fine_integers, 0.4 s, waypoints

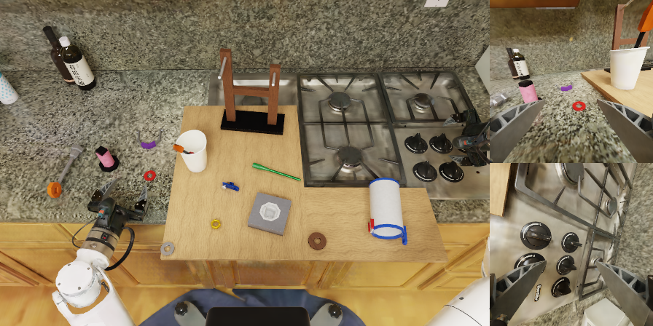R 602 -530 110, 54 19 -82, 79 21 57, 85. L 483 356 51, 98 -15 -14, -17 -98 -8, 84. Camera -3 -2 877, 57 4 -82, 3 -100 -3
60244,-53040,11044,16401,21695,7178,8480,48326,35649,5074,23198,-2817,20297,8428

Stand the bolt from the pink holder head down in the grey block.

60244,-53040,11044,16401,21695,7178,8480,49688,38032,6339,24376,-3792,18228,4134
